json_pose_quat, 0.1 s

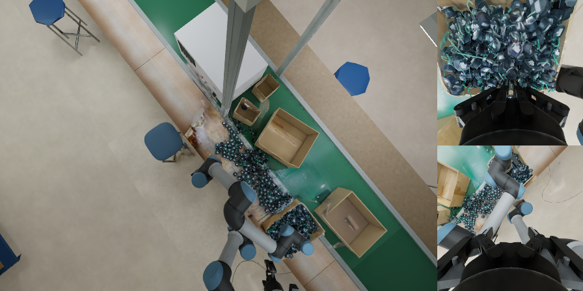R 93 -183 680, 0 0 -100, -66 -75 0, 85. L 335 -355 190, 0 0 -100, -100 -3 0, 10. Camera 222 382 1510, 3 4 -100, 82 -57 0
{"right": {"position": [0.093, -0.183, 0.680], "rotation": [0.002, 0.937, -0.351, -0.001], "gripper": 0.085}, "left": {"position": [0.335, -0.355, 0.190], "rotation": [0.001, 0.718, -0.696, 0.000], "gripper": 0.010}}

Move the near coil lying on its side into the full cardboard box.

{"left": {"position": [0.334, -0.354, 0.185], "rotation": [0.000, 0.718, -0.696, -0.002], "gripper": 0.000}}
